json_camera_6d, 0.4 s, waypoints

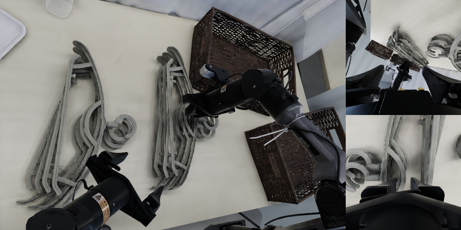R 57 -9 708, -57 28 77, -82 -15 -55, 26. L -70 126 533, 42 -17 89, -74 -64 22, 100. Camera 684, 45 -27 -85
{"right": {"position": [0.057, -0.009, 0.708], "rotation": [0.034, 0.949, -0.314, -0.820, -0.154, -0.551], "gripper": 0.026}, "left": {"position": [-0.070, 0.126, 0.533], "rotation": [-0.530, 0.748, 0.399, -0.735, -0.640, 0.223], "gripper": 0.100}}

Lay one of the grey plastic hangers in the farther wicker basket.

{"right": {"position": [0.041, -0.003, 0.731], "rotation": [0.023, 0.959, -0.282, -0.812, -0.147, -0.565], "gripper": 0.026}, "left": {"position": [-0.070, 0.126, 0.533], "rotation": [-0.530, 0.748, 0.399, -0.735, -0.640, 0.224], "gripper": 0.100}}
